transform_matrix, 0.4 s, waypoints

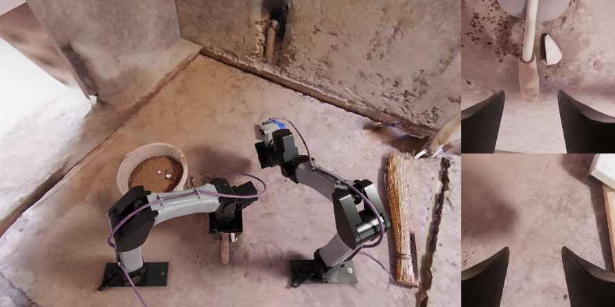R 403 -148 109, 74 30 -60, 40 -92 4, 57. L 111 10 65, 0 -1 -100, -1 -100 1, 57. Camera -161 -7 965, 56 0 -83, -1 -100 -1
right matrix: 0.540 0.399 0.741 0.403 0.270 -0.916 0.296 -0.148 0.797 0.040 -0.603 0.109; gripper: 0.057
left matrix: 1.000 -0.012 0.003 0.111 -0.012 -1.000 -0.009 0.010 0.003 0.009 -1.000 0.065; gripper: 0.057

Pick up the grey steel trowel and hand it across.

right matrix: 0.541 0.399 0.741 0.403 0.269 -0.916 0.297 -0.148 0.797 0.039 -0.603 0.110; gripper: 0.058
left matrix: 1.000 -0.020 -0.006 0.112 -0.020 -1.000 -0.002 0.014 -0.006 0.003 -1.000 0.024; gripper: 0.058
